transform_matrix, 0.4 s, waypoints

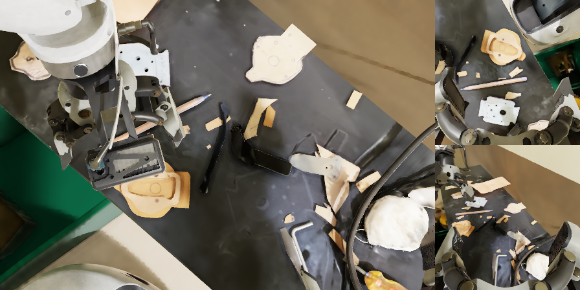R 365 -80 205, 50 86 -9, 87 -50 1, 120. L 286 177 95, -22 -42 -88, -85 52 -3, 120. Camera 255 6 774, 15 14 -98, 67 -75 0
right matrix: 0.038 0.866 0.498 0.365 0.078 -0.500 0.863 -0.080 0.996 0.006 -0.086 0.205; gripper: 0.120
left matrix: -0.475 -0.851 -0.225 0.286 -0.743 0.525 -0.415 0.177 0.471 -0.030 -0.881 0.095; gripper: 0.120

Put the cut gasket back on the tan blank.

done
